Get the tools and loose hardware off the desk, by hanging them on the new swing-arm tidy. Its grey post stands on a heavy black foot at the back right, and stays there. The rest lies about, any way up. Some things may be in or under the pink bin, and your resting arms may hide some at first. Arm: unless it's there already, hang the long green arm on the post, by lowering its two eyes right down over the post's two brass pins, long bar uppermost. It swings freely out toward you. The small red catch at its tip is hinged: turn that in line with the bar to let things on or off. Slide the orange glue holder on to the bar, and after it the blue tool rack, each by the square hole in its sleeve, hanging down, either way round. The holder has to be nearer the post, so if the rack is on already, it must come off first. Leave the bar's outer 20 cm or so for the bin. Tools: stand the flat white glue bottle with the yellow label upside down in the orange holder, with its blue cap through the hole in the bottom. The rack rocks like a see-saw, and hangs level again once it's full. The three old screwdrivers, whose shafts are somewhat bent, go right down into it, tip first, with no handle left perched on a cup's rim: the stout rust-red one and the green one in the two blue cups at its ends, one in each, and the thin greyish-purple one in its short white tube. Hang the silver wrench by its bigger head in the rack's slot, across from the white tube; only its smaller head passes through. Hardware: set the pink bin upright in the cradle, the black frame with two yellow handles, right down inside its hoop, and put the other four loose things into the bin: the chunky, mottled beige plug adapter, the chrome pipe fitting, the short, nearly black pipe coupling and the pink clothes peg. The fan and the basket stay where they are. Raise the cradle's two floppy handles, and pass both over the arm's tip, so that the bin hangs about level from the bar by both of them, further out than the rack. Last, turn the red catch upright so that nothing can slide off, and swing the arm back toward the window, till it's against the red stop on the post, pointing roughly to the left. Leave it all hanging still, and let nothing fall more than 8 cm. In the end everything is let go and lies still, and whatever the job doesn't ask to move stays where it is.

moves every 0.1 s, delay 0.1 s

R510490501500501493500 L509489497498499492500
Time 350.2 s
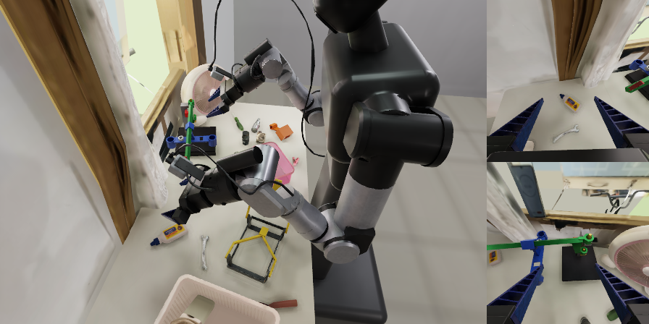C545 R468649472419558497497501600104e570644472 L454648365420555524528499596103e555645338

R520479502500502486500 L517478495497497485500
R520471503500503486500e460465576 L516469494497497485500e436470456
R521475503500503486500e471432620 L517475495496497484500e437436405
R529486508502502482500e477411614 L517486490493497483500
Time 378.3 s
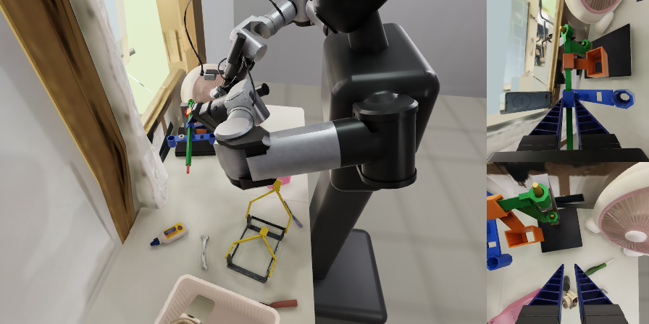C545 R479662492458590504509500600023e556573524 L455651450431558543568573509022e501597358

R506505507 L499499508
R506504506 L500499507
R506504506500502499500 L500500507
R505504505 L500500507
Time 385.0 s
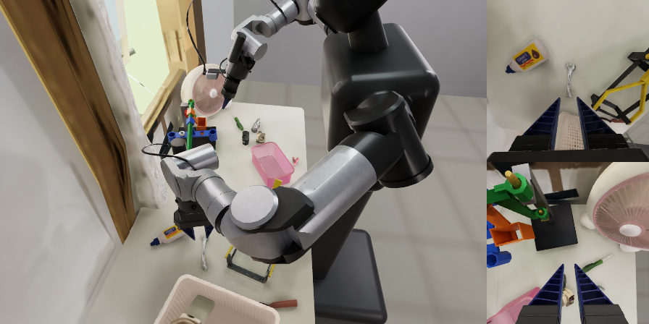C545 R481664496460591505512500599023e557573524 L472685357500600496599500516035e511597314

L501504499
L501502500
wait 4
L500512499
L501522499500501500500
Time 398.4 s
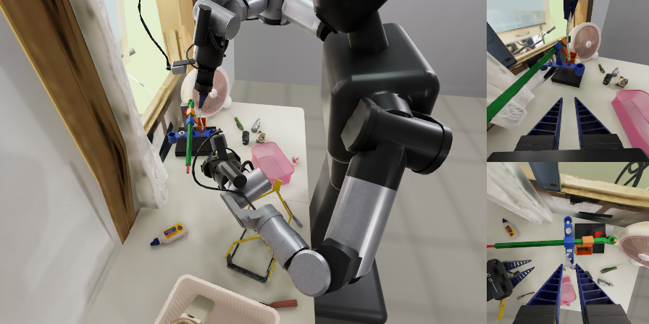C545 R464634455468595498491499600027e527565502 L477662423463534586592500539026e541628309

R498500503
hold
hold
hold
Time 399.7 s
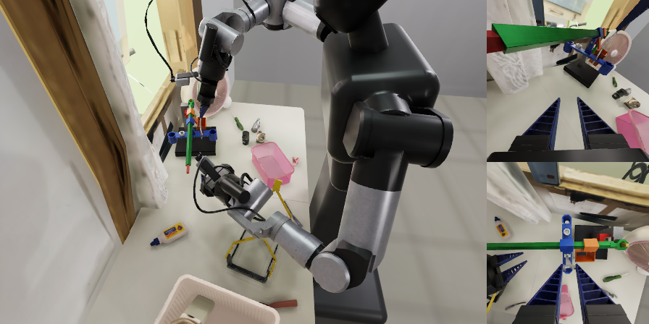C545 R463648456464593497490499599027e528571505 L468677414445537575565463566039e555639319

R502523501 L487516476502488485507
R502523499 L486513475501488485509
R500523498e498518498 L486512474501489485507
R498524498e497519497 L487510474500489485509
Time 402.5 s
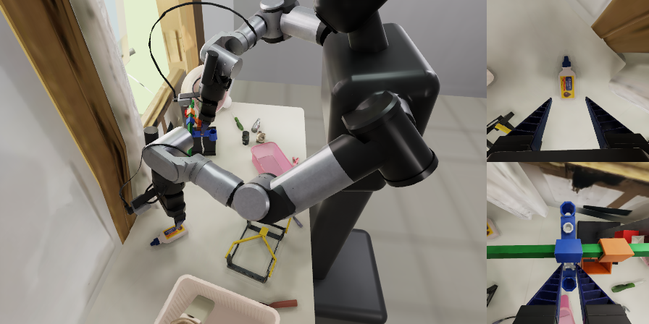C545 R463663455465594497490499599027e527580503 L447686372485598489444500583069e512620347

L501501498
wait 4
R500500500500500500514
R500500500500500500509
R500500500500500500507
hold
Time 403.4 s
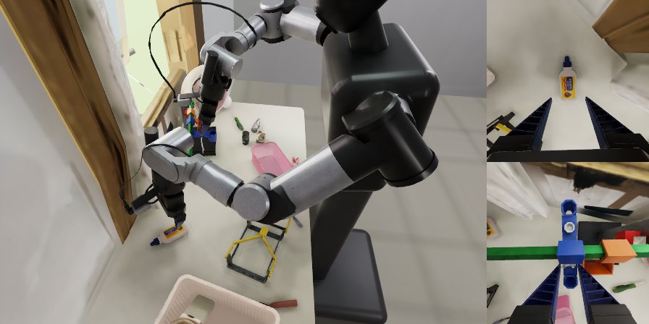C545 R463663455465594497489500599036e527581503 L447687372485598489444501583069e512620347

hold
hold
L499511499
L497521497
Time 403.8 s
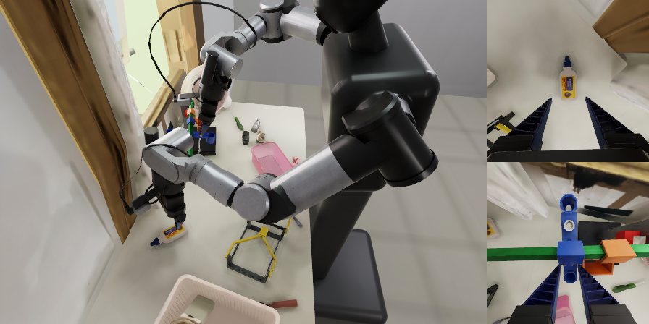C545 R463663455465594497489500599035e527580503 L447688371484598488443501582069e512620348

L498526498
L498526499
L498526499
L497525499
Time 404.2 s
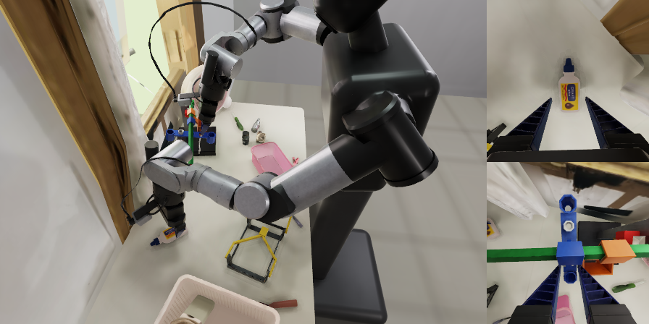C545 R463663455465594497489499599035e527580503 L446699369485598488443501582069e512620349

L497516500
L498508501
L498502502500500500460
L499500503500500500460
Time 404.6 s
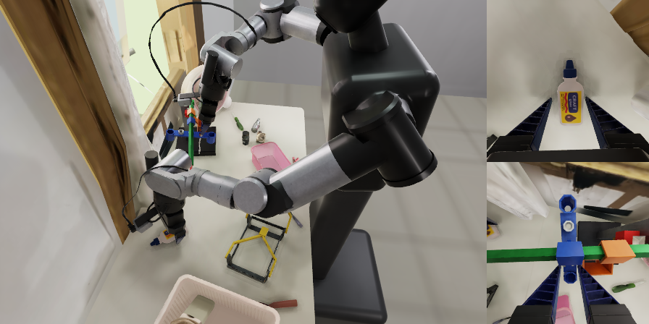C545 R463663455465594497489499599035e527580503 L445704368485598488443502582062e512620352

L499499503501501500460
L499499503501501500460
L499499503501500501460
L499500503501500501460
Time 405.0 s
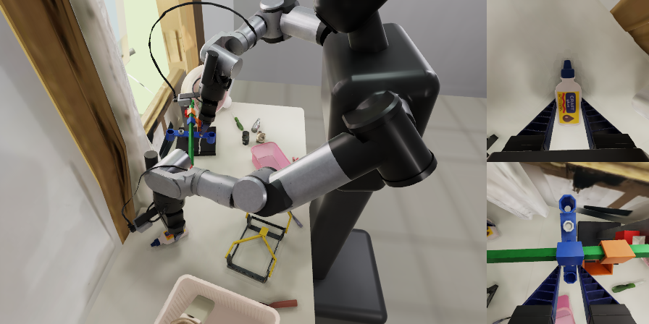C545 R463663455465594497489499599035e527580503 L445704369486598488444502583046e512620352

R505487500 L500486502
R510473501 L500472502500499500490
R510468494498498501500 L505469505503496497490e495494488
R511470487497496501500 L512471508506493495490e495493488
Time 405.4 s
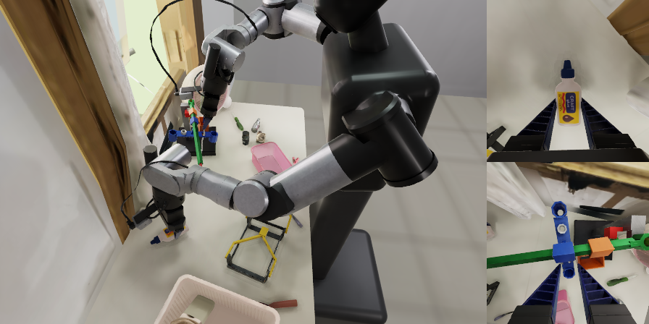C545 R466655457465594498490499599035e529576506 L448696369489599490441502581046e512620349

R511476477493491503500 L515472505505491494490
R509481468489486505500 L518474508506490493490
R511488465487485505500 L519474507507490492490
R511490465487486505500e512509511 L520474507507490492490
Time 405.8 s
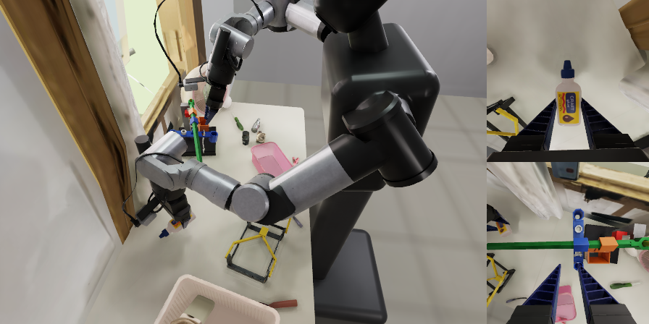C545 R469647447461590481474509596035e534574510 L456686371502600496430504571046e510618344

R511493465488486505510e511512510 L519474507507489493490
R511494465488486506510 L519475507507489493490e495487476
R511496466487487507511 L519475505506490492490
R512497466487487507507 L519475504505491493490
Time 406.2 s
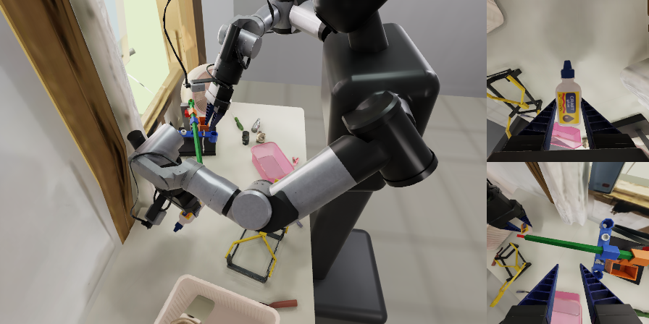C545 R472645436458582461457520588045e538577514 L464677373513599507420506560046e510615338

R512499466488487507510 L519474506505491493490
R511500466488487508507 L519475504505491493490
R511501466488488508510 L520475506506490492490
R512502466488489508507 L520475506506490492490
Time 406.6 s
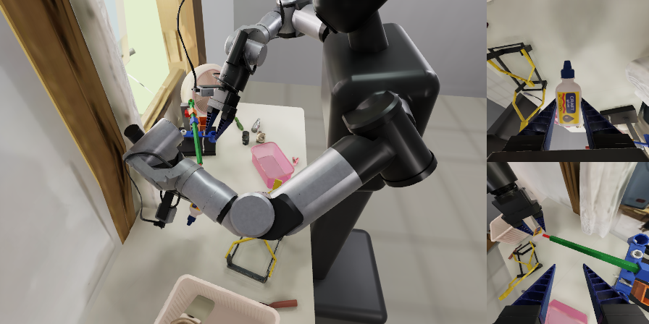C545 R476645423458567439437527573059e542584516 L474665376524595519412513546046e509609327

R513502465487488509510e506526500 L521476505506490492490
R513503466487489509506e506528498 L521475505506490492490
R511501467487490509500 L512485503503495496490
R510501468487490510500 L502495501
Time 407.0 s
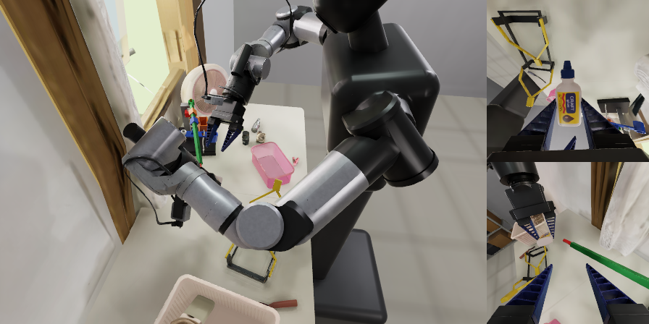C545 R480646410461550422422526556068e544592516 L481656377531591529409520536046e511606321

R506501481492495505500 L500499502e498486491
R505501484493496504500 Le498483489
R506498479492494507500
R507501479492496505500 L500499502
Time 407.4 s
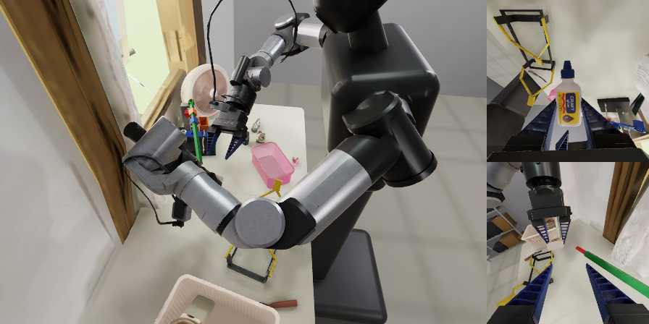C545 R482647402464537414414523546068e545599514 L482657377531591528409520536046e511602318

R503498487494498502500 L500498502
R502497490495498502500 L500498502e498486493
R502496489495498504500 Le498482492
R503497488495498503500
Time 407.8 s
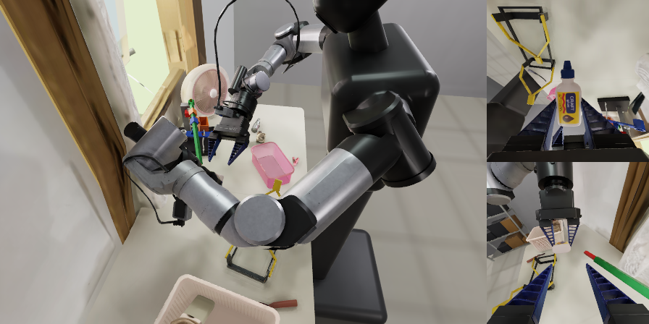C545 R484647398466530411411521541068e546606512 L481656377531591529409520535046e510600317

R501496490496499502500
R501496491496499502500
R501496491496498502500e507517493 Le498488496
R501497492496499501500 Le498486495
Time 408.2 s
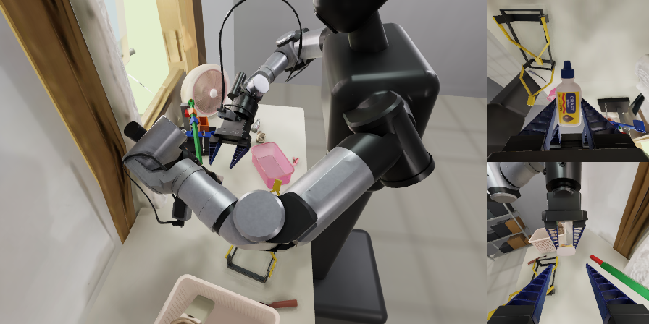C545 R485647395468525409409520537068e548612510 L482656378531590530409520536046e510597316

R500496492496499502500 L499501498
R501496494497499501500
R499496497
R499496498
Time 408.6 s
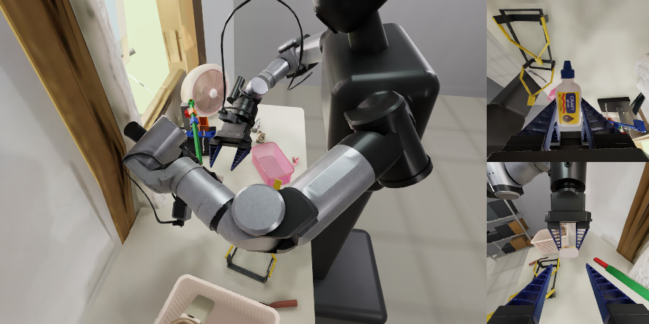C545 R485647393468523408409519536068e550616508 L482656377531591529409520536046e509595315

R499496497
R499496497
R500496497
R500496497
R500496497
R500496497
R500496497
R500496497
R500496498
R500497499
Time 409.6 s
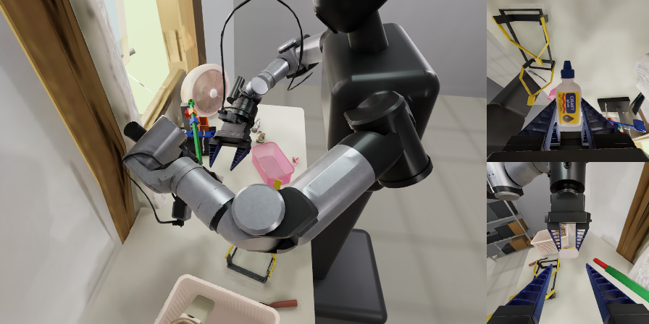C545 R485647393468522408409519536068e550616508 L481656377531591529409519536046e509595315

R500498499
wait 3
R502501490 L507500500
R505503482500500501500 L512500499
R507503481 L513500498
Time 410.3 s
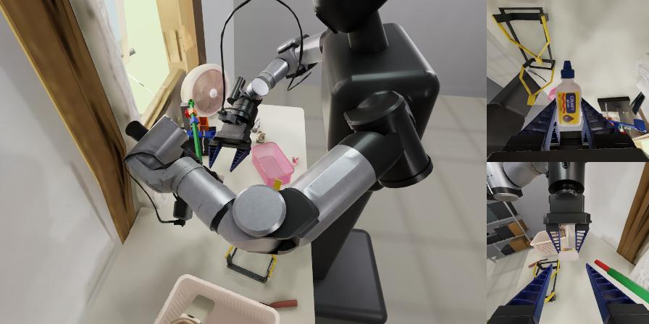C545 R486647389467522408409519537068e548616507 L484656377531591529409519536046e510595314

R505502487500499501500 L509500499
R501502490 L504500499e502492494
R499502490 Le500491496
R497502492
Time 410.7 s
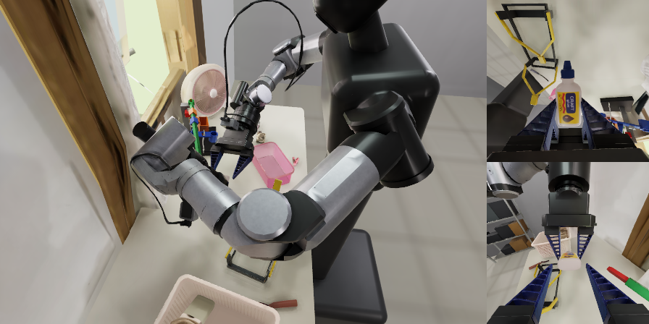C545 R487648384468521408408518536068e545616504 L486656377531591529409519536046e511593312

R498502494
R498502495
R498502494
R497502494
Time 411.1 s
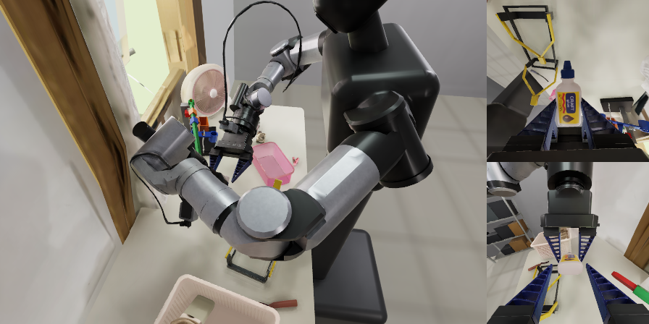C545 R486648382468521408408518536068e543616503 L486656377531591529409520536046e511592311

R498502495e499505495 Le500493498
R498502498500500501460e501505497 Le500493498
R499501500500500500460
R498501501500501500460
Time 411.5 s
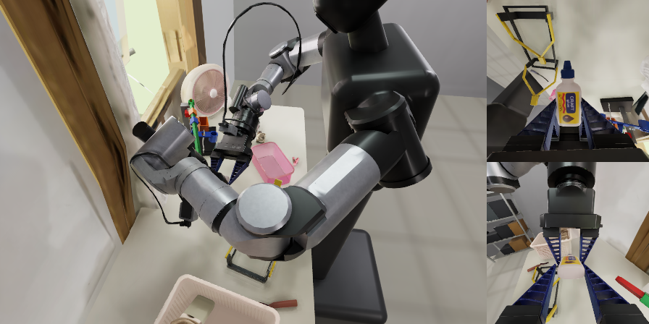C545 R486649380468521407408517535051e542617501 L486656377531591529409520536046e511591311

R500500500500500500460
R500500500500500500460
R500500500500500500460
hold
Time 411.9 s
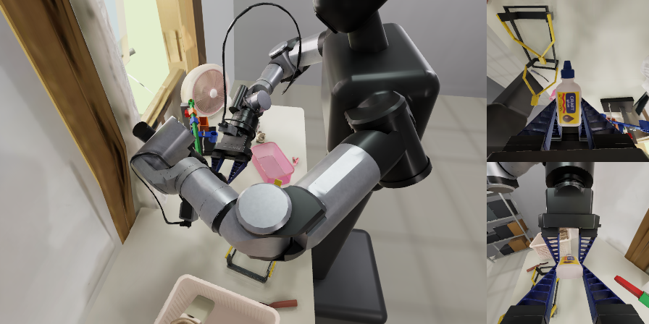C545 R485649380468521408408518536047e542616501 L486656377531591529409520536046e511591311

hold
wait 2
L500500500500500500516
L500500500500500500516
L500500500500500500514
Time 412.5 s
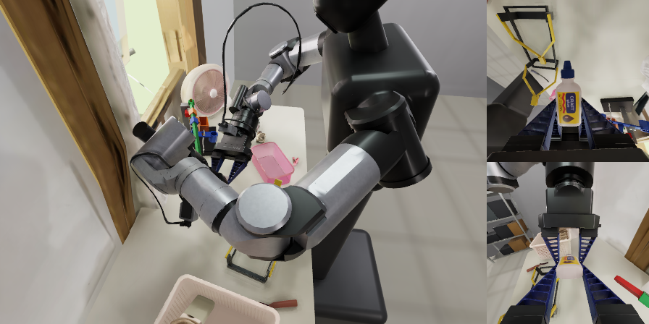C545 R485649380468521408408517536047e542616501 L486656377531591529409519536059e511591311

hold
hold
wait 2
L497489496
L493478493
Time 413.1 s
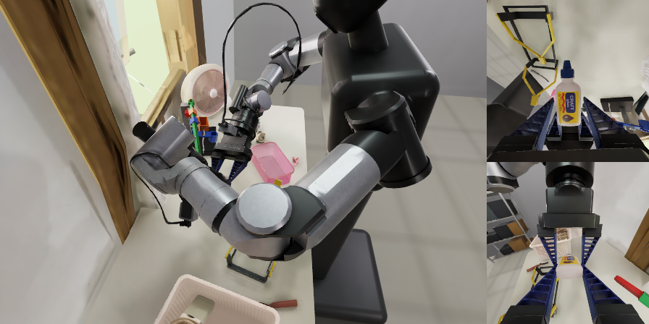C545 R485649380468521408408518536047e542616501 L486656377531591529409520536061e511590311

L489472491
L490472491
R501490509501498499490 L493483494
R502480518502495497490 L497495498
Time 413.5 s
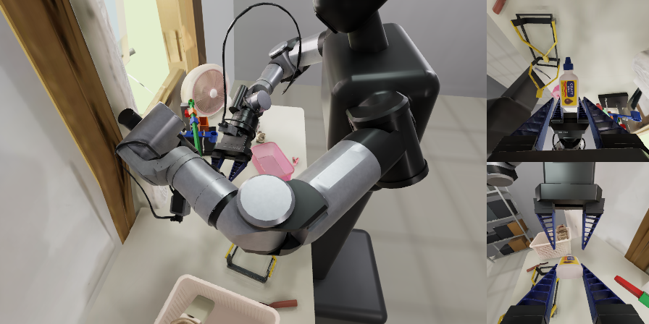C545 R486648382470522407408519534047e542613503 L482645374530591529409519536061e510585311

R499476525505498496490 Le500491498
R499479527508502495490 Le500489498
R501483528511503495490 L505511493501500501493
R502486528511504494490 L510521490504500501493
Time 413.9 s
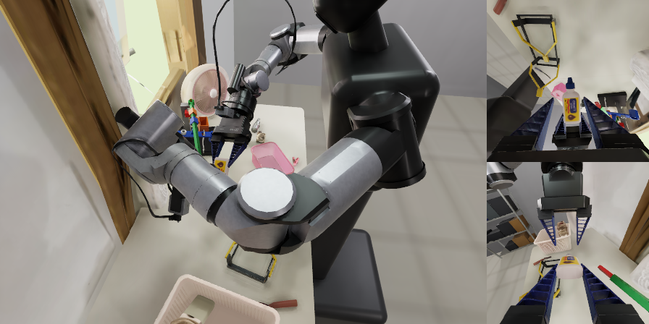C545 R486640393471535411411523538047e541601511 L482646373529591530408518536059e511584309

R501488530511505495490e506470515 L515527487504500501488
R500490531511506495490e509476513 L516526489504500501491
R498490531510506496490 L517525489504501501485
R498491531510506496490 L516525489504501502489
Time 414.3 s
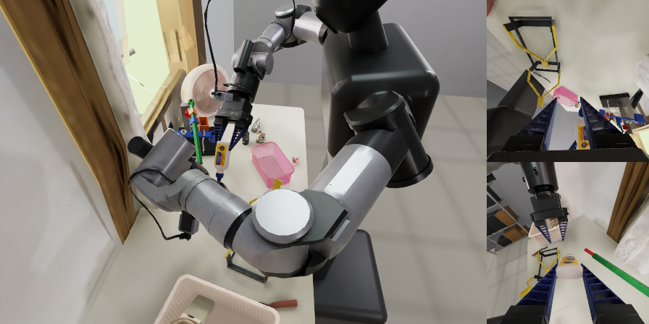C545 R486637407468551420416524549047e544587517 L488657368528589536408513538043e518586302

R497492532509507496490 L516525489504500502486
R496492532509507497490 L517526490504500502490
R496495532509508496490 L517526491504500503493
R495495531509508497490 L517526491504501503500
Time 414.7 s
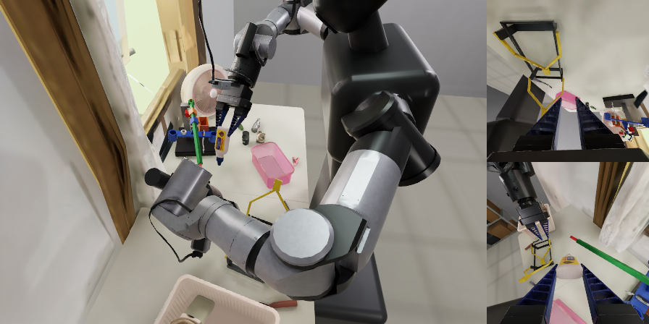C545 R485635420464564432424522561047e548578520 L494667365524588541408507538028e525589296

R494496532508508497490 L516527492503501502500
R493496533508508497490 L514528493502500502500
R491497533508509497490 L514528493502500502500
R490496533508510498490e506495502 L514529493502500502500
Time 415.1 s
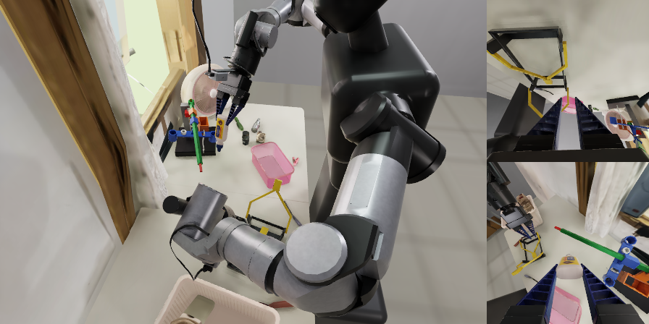C545 R484634432461572443432519571047e551572521 L498677362520587545408501539027e530591292

R489497533508510498490e504497502 L509518495e509511497
R488498532507510497490 L504506498e504507499
R486498533507511497490
R486498532507512498490
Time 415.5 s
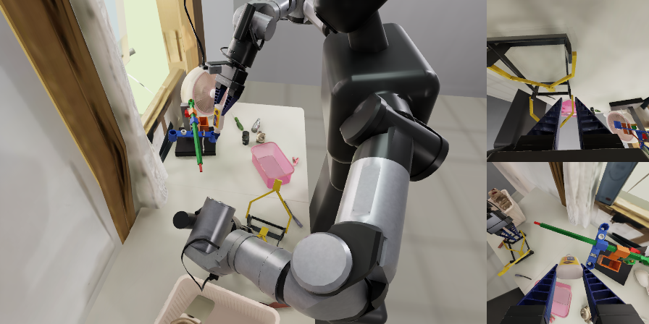C545 R480634447457581460446513583047e552570522 L501683361519587546408499539027e533594291

R484500532507513498490
R483500531507512497490
R489499518504507498490
R489499515503507499490
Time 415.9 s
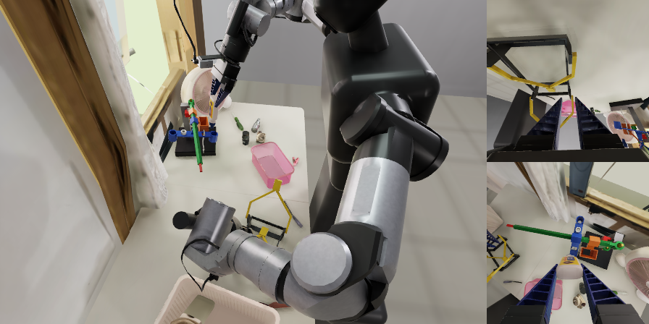C545 R475634458455585473459507591047e550569521 L501683361519587546408500539027e533594291

R488501517504508498490
R487500517504508498490
R491499510503505499490
R492499508502504500490
